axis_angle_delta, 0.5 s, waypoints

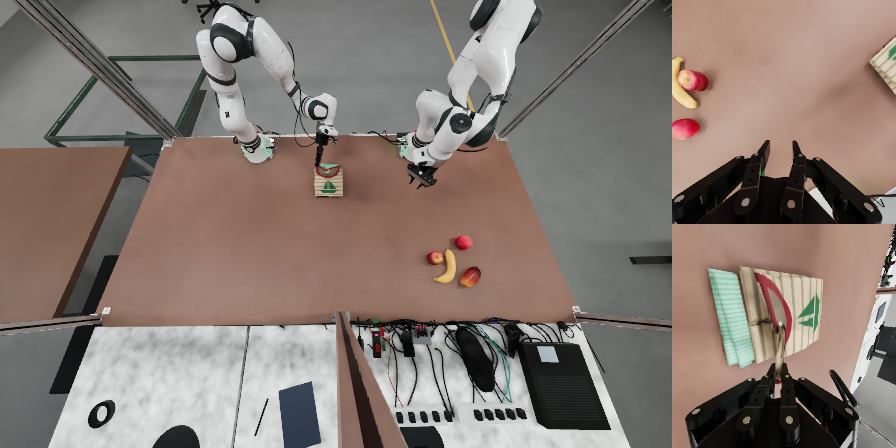R 129 -116 89, 59 -23 -78, 80 -2 61, 12. L 374 384 243, 0 0 -100, -70 -72 0, 39. Camera 877 -12 1040, -35 1 -94, 1 100 0

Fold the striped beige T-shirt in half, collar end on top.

right position: 0.5 0.3 0.3; rotation: 0.14 -0.94 -0.32 1.1; gripper: 0.0
left position: 0.0 0.0 0.0; gripper: 3.8
